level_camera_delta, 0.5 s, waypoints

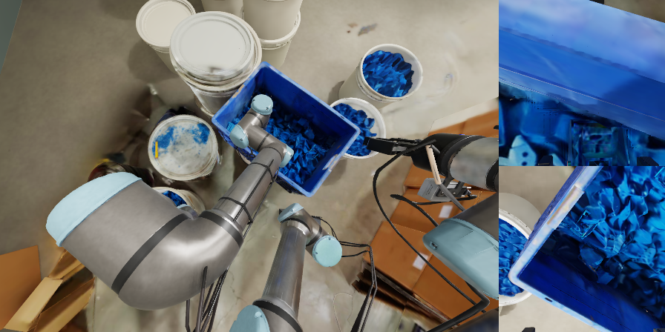R 366 381 122, 0 88 47, -100 -2 3, 87. L 22 754 219, -7 98 -19, -93 0 36, 65. Camera 1308, -1 99 13, 100 1 0

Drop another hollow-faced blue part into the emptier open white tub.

L498526496500500500501
